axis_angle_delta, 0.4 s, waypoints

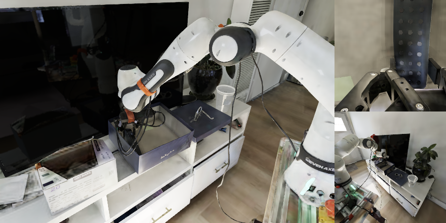R 731 19 252, 5 1 -100, 57 82 4, 48. Camera 164 679 918, 41 -75 -53, -86 -50 5

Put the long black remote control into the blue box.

position: -0.1 -0.4 -2.0; rotation: 0.09 1.00 0.00 1.8; gripper: 1.2
